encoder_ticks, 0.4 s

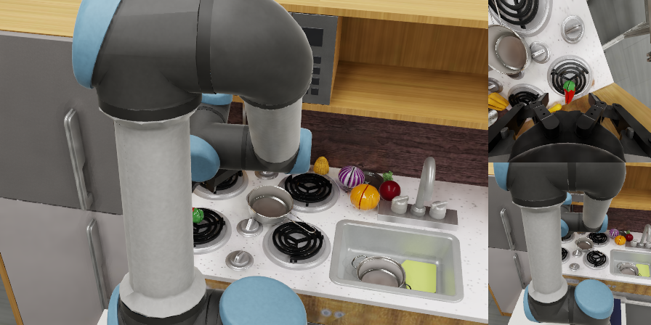R joints -174 -83 136 -150 -80 127, 398 215 84, 11 18 -98, -86 51 0, 85. Camera -555 -90 925, 78 17 -60, 21 -98 0
64,1100,3594,345,1133,3489,85

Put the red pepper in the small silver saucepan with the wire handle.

69,1106,3598,330,1130,3503,85
